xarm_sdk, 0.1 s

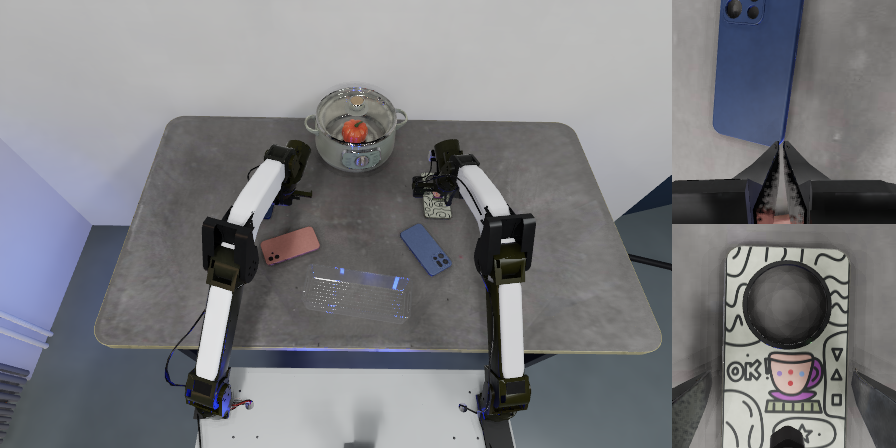R 563 -249 18, 34 -1 -94, -3 -100 0, 87. L 497 213 66, 19 32 -93, 4 -95 -32, 0. Camera -89 50 925, 52 0 -86, 0 -100 1
right.set_servo_cartesian([563.5, -248.8, 17.9, 179.8, -20.0, -1.4])
right.set_gripper_position(842)
left.set_servo_cartesian([497.1, 212.7, 66.5, -161.2, -11.4, -1.3])
left.set_gripper_position(0)

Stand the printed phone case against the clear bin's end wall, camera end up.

right.set_servo_cartesian([563.3, -249.9, 14.9, 179.9, -19.7, -1.9])
right.set_gripper_position(849)
left.set_servo_cartesian([497.1, 212.7, 66.5, -161.3, -11.5, -1.3])
